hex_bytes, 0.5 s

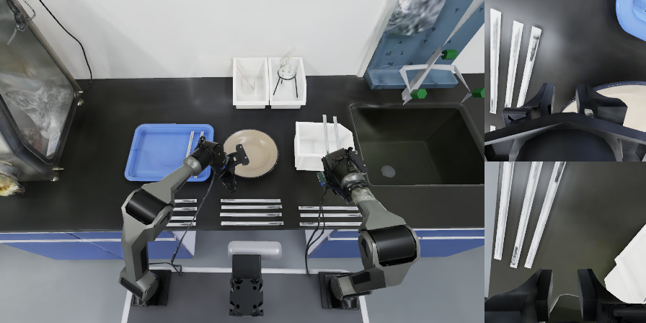R 303 854 385, 27 96 10, -35 0 94, 25. L -52 899 436, 23 97 6, -36 3 93, 26. Camera 970, -1 87 49, 100 1 0

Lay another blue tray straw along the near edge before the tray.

6D09F86AB73D7CF5E4B34940A6A74F78681E5C6ABD
